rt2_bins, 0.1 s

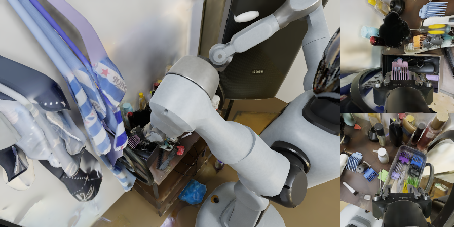R 517 -155 133, 27 8 -96, 42 -91 5, 46. L 529 294 136, 59 12 -80, -77 -21 -60, 49. Camera 61 533 917, 45 -46 -77, -72 -69 0

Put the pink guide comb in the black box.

0 128 128 128 128 128 128 139 131 128 125 128 128 128 168
